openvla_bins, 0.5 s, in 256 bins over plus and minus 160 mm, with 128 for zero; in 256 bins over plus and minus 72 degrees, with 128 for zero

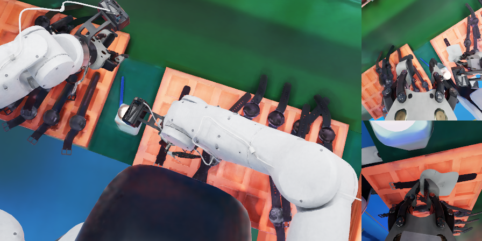R -35 30 1184, -22 10 97, 48 -85 20, 9. L -151 -166 1060, 44 -19 88, 65 74 -17, 39. Camera 1218, 0 -22 -97

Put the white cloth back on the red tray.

127 127 105 105 116 131 0 128 128 128 128 128 128 85
